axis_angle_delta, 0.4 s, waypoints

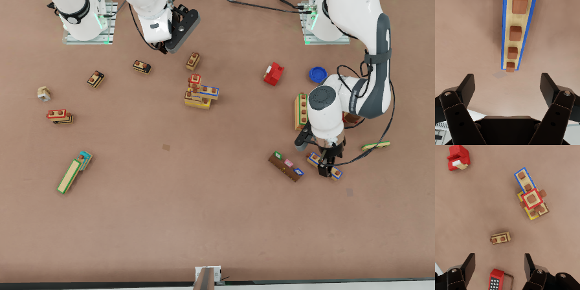R 288 -81 293, -21 22 -95, 71 -64 -31, 65. L 641 439 82, 30 40 -87, -81 58 -2, 80. Camera 885 16 1050, -32 2 -95, 1 100 2

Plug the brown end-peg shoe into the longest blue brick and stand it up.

right position: -1.2 0.2 -1.6; rotation: 0.27 -0.01 0.96 22.1; gripper: 6.5
left position: 0.2 1.0 -1.8; rotation: 0.56 0.66 -0.50 1.2; gripper: 8.0
